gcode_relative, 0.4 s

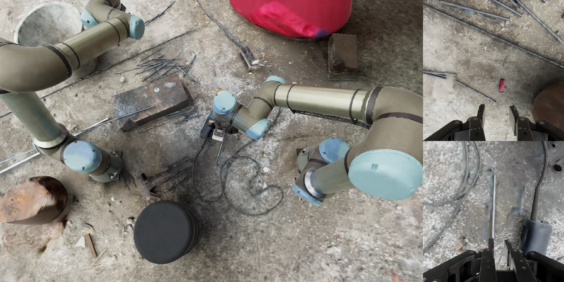R 133 -63 78, 1 -1 -100, 30 95 0, 19. L 650 438 157, 27 31 -91, -77 63 -2, 39. Camera -207 -18 1082, 28 0 -96, -1 -100 -1

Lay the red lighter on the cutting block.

T1 G91 G1 X-5.2 Y-5.8 Z-2.0 A-0.1 B0.1 C-0.5 S17.0
T2 G91 G1 X5.8 Y29.5 Z-75.7 A3.5 B-2.3 C-2.1 S41.1
